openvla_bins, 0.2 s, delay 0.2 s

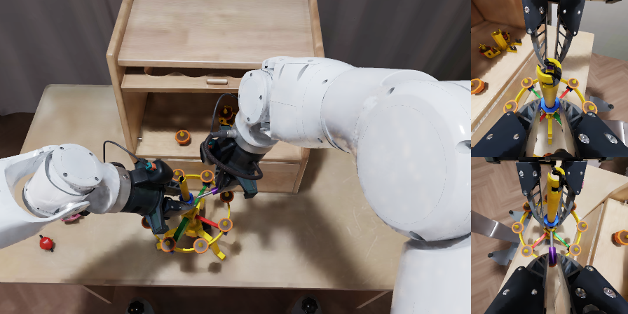R -32 59 726, -37 59 72, -35 -81 48, 12. L -99 85 719, 61 20 76, 36 79 -49, 27. Camera 861, 0 -52 -85

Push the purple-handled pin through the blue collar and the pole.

127 128 128 128 128 128 0 128 128 128 128 128 128 0
